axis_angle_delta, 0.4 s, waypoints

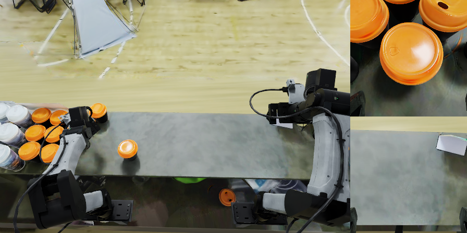R 270 -353 304, 46 0 -89, 1 -100 1, 98. L 291 454 124, 42 51 -75, 75 -66 -2, 97. Camera -134 10 890, 56 3 -83, 2 -100 -2

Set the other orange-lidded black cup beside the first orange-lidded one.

right position: 0.0 0.0 0.0
left position: 1.0 1.1 0.6; rotation: 0.29 -0.82 0.50 1.9; gripper: 9.8
